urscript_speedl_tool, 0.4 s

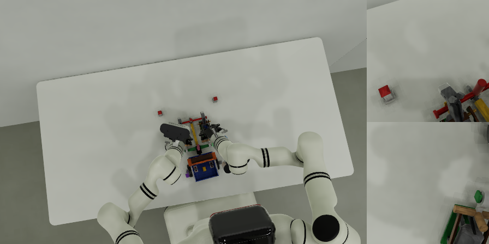R 79 1311 191, -24 87 44, -88 0 -48, 13. L -13 1311 168, 13 87 48, 96 0 -26, 13. Camera 1385, -1 99 16, 100 1 0

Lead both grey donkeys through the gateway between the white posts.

speedl(in_tool([-0.073, -0.021, 0.042, 0.00, 0.00, 0.00]), a=5) # right
rq_move(255) # right
speedl(in_tool([0.068, -0.043, 0.039, 0.00, 0.00, 0.00]), a=5) # left
rq_move(255) # left
